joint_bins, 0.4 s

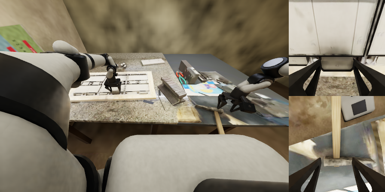R joints -70 76 -74 -77 -47 -76 -35, 341 -423 70, -16 6 -99, 33 94 0, 64. L joints -75 25 -77 -37 107 70 9, 541 284 41, 0 -1 -100, 4 -100 1, 64. Torso joints 694. Base. Camera 63 59 468, 70 0 -72, -1 -100 0

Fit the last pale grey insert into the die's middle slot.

128 128 128 128 128 128 128 185 126 121 112 137 128 124 116 154 128 128 128 128
